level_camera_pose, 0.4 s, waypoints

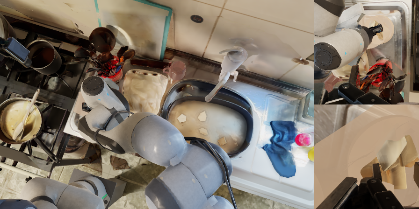R -242 1156 243, -12 99 -2, -99 -13 -8, 41. L -370 674 272, 19 97 -16, -93 23 30, 88. Camera 1368, 0 97 23, 100 0 0
R440789311488599498401487492041 L408668318519597484407523530088

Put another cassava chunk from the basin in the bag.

R440786310487599498401487492041
